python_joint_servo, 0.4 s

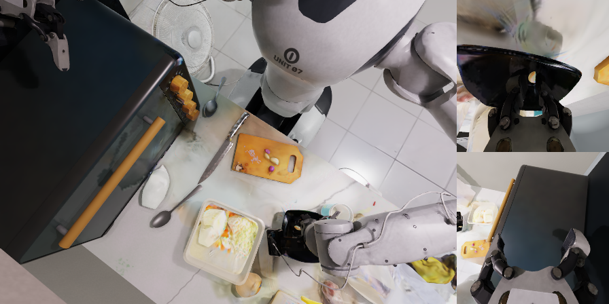R joints -82 17 128 -107 21 13 64, 456 -347 433, 80 20 -56, 26 -97 2, 120. L joints -20 -34 28 -99 -1 -11 -70, 408 300 34, 0 0 -100, -77 -64 0, 13. Camera 448 53 771, -15 -10 -98, -56 83 0
right.servo_j([-1.435, 0.299, 2.227, -1.873, 0.360, 0.235, 1.117])
right.gripper.move(0.120)
left.servo_j([-0.351, -0.587, 0.488, -1.720, -0.024, -0.189, -1.215])
left.gripper.move(0.013)

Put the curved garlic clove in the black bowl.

left.servo_j([-0.348, -0.588, 0.489, -1.718, -0.023, -0.189, -1.213])
left.gripper.move(0.029)
